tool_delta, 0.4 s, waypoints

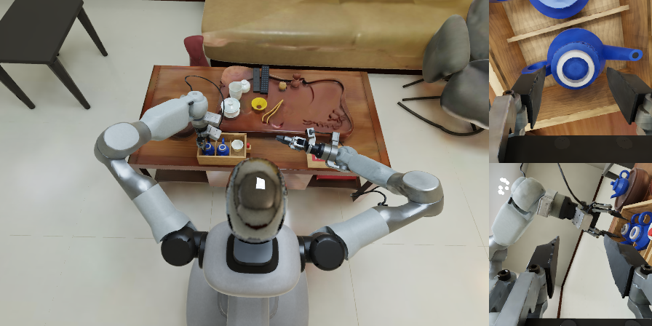R 151 969 631, -96 -8 28, 1 94 33, 39. L -174 1109 679, 2 100 1, -29 1 -96, 54. Camera 1176, 1 88 47, 100 -1 0

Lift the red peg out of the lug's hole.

R502505492497495496494 L502502490499500500505
